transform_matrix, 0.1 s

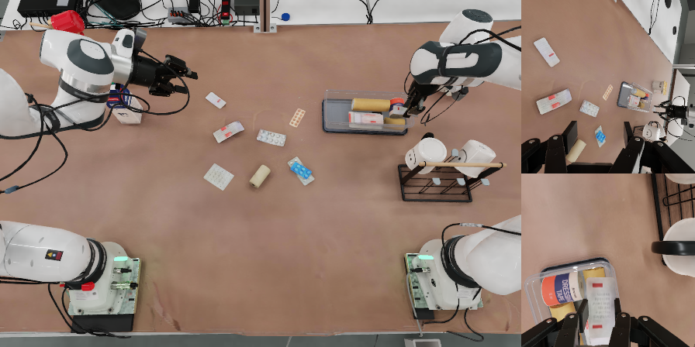R 489 -464 125, -11 6 -99, -97 20 13, 35. L 485 236 289, 20 -74 -64, 18 -61 77, 62. Camera -85 18 1038, 36 1 -93, 0 -100 -2
right matrix: -0.207 -0.972 -0.115 0.489 -0.978 0.200 0.062 -0.464 -0.037 0.125 -0.991 0.125; gripper: 0.035
left matrix: 0.963 0.178 0.204 0.485 0.271 -0.615 -0.741 0.236 -0.007 0.768 -0.640 0.289; gripper: 0.062

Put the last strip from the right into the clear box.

right matrix: -0.148 -0.981 -0.129 0.507 -0.989 0.148 0.013 -0.430 0.006 0.129 -0.992 0.132; gripper: 0.000
left matrix: 0.963 0.179 0.203 0.485 0.270 -0.615 -0.741 0.236 -0.008 0.768 -0.640 0.289
